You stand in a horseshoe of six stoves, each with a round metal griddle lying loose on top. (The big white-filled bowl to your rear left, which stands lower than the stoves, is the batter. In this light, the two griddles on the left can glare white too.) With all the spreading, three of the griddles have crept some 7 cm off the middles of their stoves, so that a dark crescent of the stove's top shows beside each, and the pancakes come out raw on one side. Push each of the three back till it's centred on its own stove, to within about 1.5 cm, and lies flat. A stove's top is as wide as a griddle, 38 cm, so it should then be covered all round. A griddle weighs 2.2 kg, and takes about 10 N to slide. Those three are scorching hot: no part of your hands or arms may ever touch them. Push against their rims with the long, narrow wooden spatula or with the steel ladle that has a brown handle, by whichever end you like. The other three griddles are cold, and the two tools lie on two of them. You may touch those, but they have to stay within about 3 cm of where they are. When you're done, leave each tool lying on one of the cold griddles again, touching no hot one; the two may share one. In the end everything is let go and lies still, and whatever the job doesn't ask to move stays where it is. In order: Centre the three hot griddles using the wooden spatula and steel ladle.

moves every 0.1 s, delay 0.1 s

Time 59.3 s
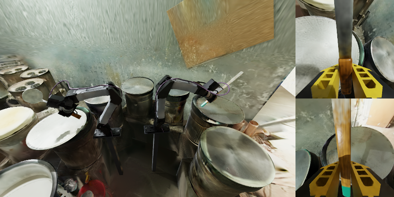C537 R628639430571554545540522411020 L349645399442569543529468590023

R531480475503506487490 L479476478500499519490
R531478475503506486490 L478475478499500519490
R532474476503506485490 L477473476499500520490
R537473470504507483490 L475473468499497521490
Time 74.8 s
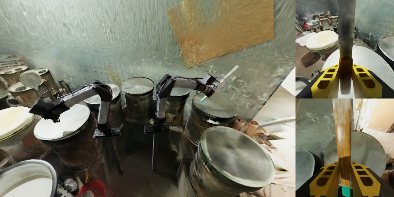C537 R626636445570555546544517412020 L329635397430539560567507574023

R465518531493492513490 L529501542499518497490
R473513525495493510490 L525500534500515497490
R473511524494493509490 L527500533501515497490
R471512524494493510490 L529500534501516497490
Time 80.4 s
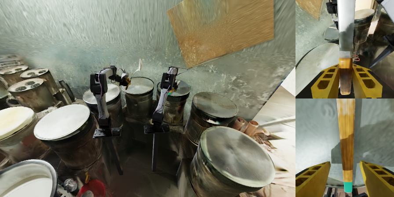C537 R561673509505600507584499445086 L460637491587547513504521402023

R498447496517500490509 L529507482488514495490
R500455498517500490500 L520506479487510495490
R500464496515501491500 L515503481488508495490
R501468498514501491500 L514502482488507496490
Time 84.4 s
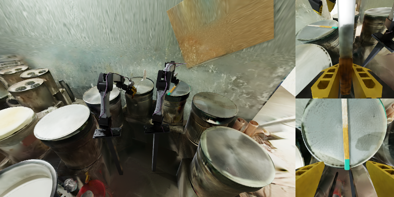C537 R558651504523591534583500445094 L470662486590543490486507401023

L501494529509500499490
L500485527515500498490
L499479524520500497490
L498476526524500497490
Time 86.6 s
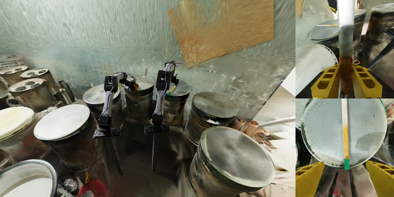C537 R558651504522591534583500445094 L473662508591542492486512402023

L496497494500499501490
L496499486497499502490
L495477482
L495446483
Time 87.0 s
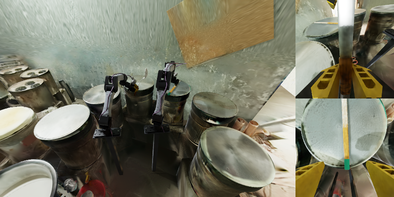C537 R558651504522591534583500445094 L473668505590542489486504401023

L496417490507499501490
L497425494507499500490
L497423496506499501490
L496450492
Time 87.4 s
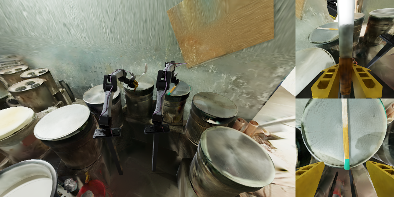C537 R558651504522591534583500445094 L473649505590542492486511402023

L496468492
L496491492495499502490
L497497494496499502490
L497497497
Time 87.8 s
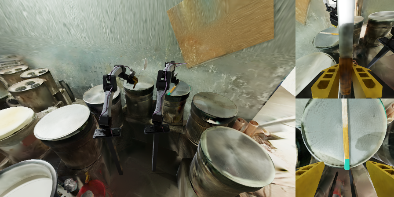C537 R558651504522591534583500445094 L472642503590542492486511402023

L497497499
L497497499
L498496500
L498496500
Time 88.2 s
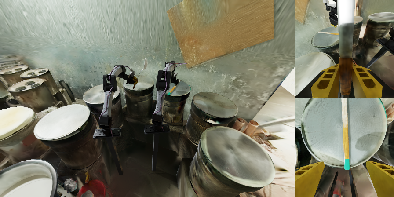C537 R558651504522591534583500445094 L472642503590542491486509401023

L498497500
L499496501
L499496500
L500496500
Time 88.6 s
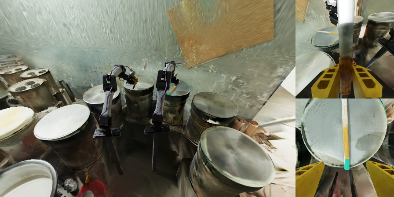C537 R558651504522591534583500445094 L472642503590543491487509401023

L500496500
L500496500
L500496500
L500497499
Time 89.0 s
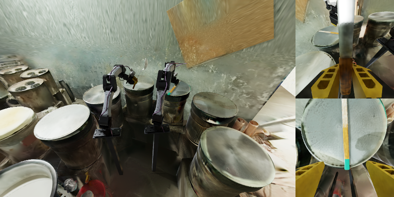C537 R558651504522591534583500445094 L472642503590543492487509401023

L500497499
L496497499499498501490
L492498498497496503490
L483501497492492507490
L477505496487489510490
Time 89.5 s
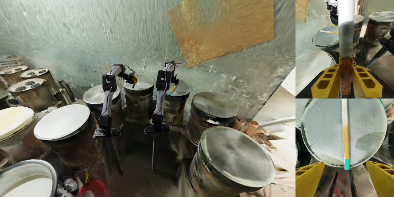C537 R558651504522591534583500445094 L470640503589545494489508401023

L472509496483486512490
L470513494481484513490
L470516493479482513490
L470516493479482513490
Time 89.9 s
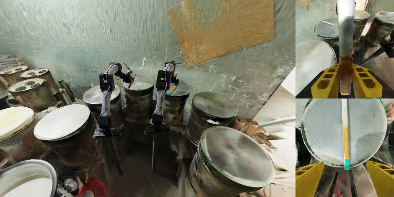C537 R558651504522591534583500445094 L461641502584555500505493400023

L470514495480481513490
L470515495481481513490
L470517494480480512490
L470517493481480512490
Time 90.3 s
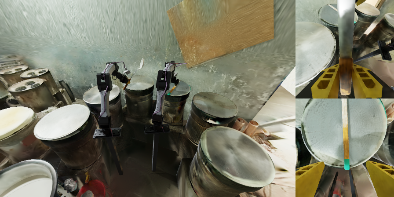C537 R558651504522591534583500445094 L451642501576565506525479406023

L470516494481479512490
L469516495482479512490
L469516495483478511490
L469517494483478511490
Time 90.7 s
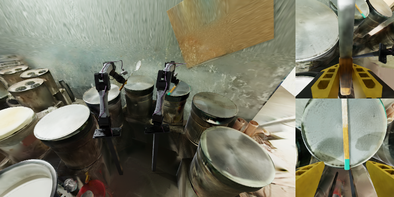C537 R558651504522591534583500445094 L442645500566574510547469417023

L469517494483478511490
L469516496484478511490
L469517495484477511490
L469518495484477511490
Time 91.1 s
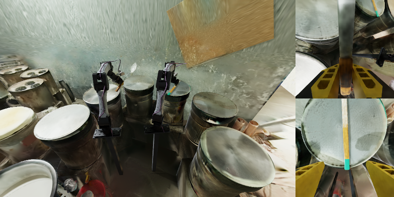C537 R558651504522591534583500445094 L433647499556582512567464435023

L468518494485476511490
L468517495486476511490
L468517495487476511490
L467516497488476511490
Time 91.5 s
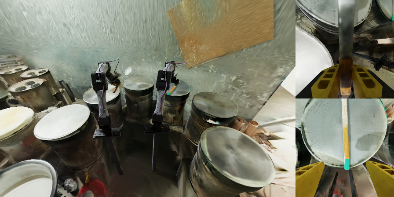C537 R558651504522591534583500445094 L424650498545589512583464458023

L467517497488476511490
L466517497488475512490
L466518496489475512490
L466519496489475512490
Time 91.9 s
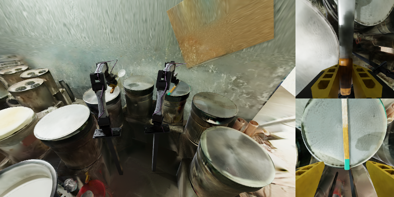C537 R558651504522591534583500445094 L415653497533593512593469483023

L466519496489475512490
L465518498490474512490
L464519498491474513490
L464521498490474513490
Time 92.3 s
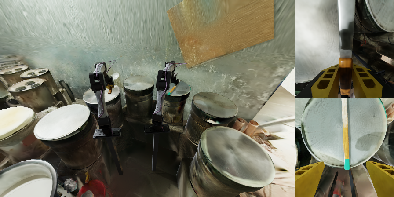C537 R558651504522591534583500445094 L406655495522597510597477509023

L464523498490474513490
L463525498490474513490
L463529498490475513490
L464533499490475513490
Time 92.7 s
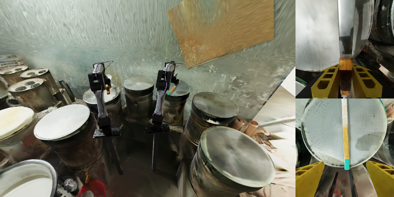C537 R558651504522591534583500445094 L397657494510599509593487534023

L470542500489480510490
L476549500489485508490
L482553500489491506490
L487552501490494504490
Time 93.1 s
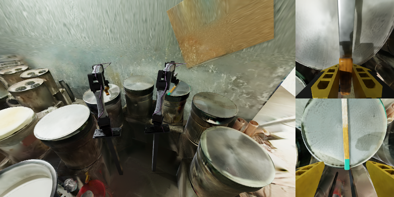C537 R558651504522591534583500445094 L391664493504600503587494550023

L489545502492497504490
L490540502494498504490
L491534500495499504490
L491530500495499504490
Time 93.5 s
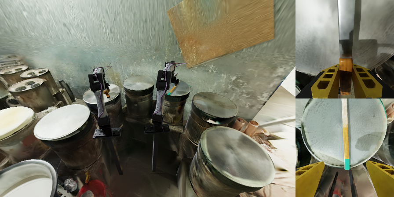C537 R558651504522591534583500445094 L391671494505600501586496552023

L491526500495500504490
L491523499495500504490
L492523498494500504526
L492523497494500503526
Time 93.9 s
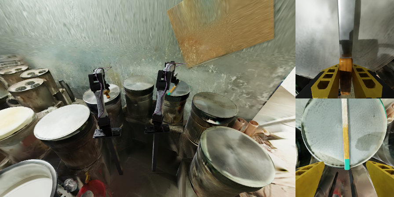C537 R558651504522591534583500445094 L390671495504600502585495552026

L492523496494500503521
L493523495493500503500
L494522495493500503500
L497517496494500502500
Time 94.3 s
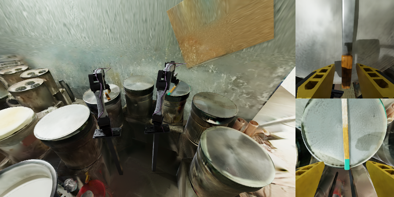C537 R558651504522591534583500445094 L389675495502600500585498552047

L499498497499500502500
L500479499503500503500
L504460496509500506540
L507443492515500509540
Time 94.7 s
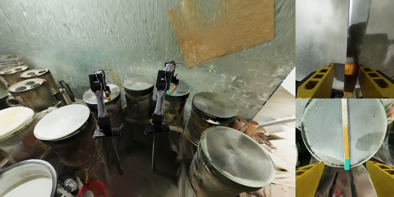C537 R558651504522591534583500445094 L388677494500600497585502552065

L510432486521500512529
L514428486525501513509
L513441490523501512505
L509455495519500510500
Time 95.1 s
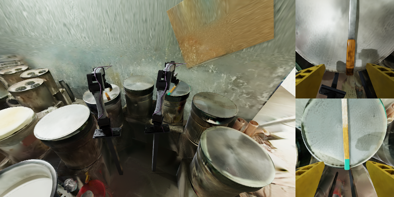C537 R558651504522591534583500445094 L391658487489598515586502552094

L504474502513499507500
L502485504508499504500
L502489505506499502500
L503489504506500501500
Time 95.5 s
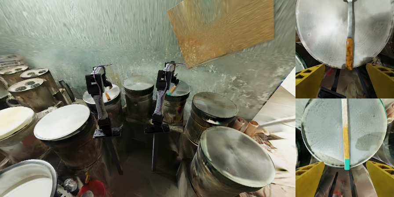C537 R558651504522591534583500445094 L391655486484596522585503553094

L504489504505500501500
L504489503505501501500
L504488503505501501500
L502489502504500501500
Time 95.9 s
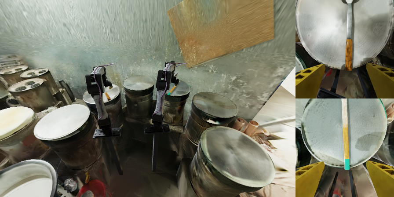C537 R558651504522591534583500445094 L392654487483596524585502552094

L501493501
L500498500
hold
hold
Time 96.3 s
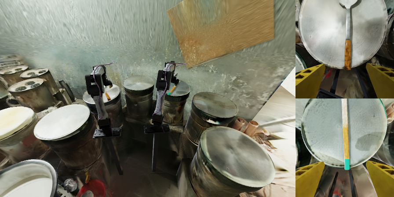C537 R558651504522591534583500445094 L392652487483595526585501553094

hold
hold
hold
hold
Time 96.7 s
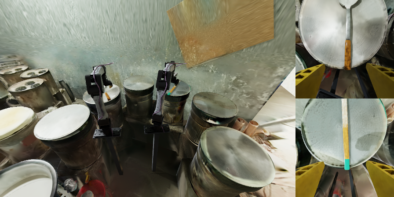C537 R558651504522591534583500445094 L392652487483595526585501553094

hold
hold
hold
hold
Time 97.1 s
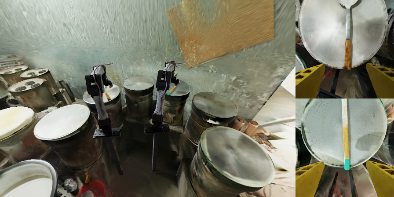C537 R558651504522591534583500445094 L392652487483595526585501553094

hold
hold
hold
hold
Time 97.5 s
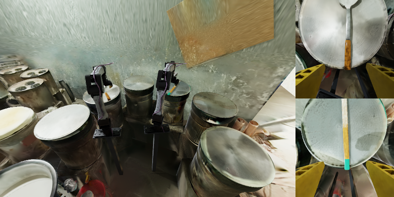C537 R558651504522591534583500445094 L392652487483595526585501553094

done
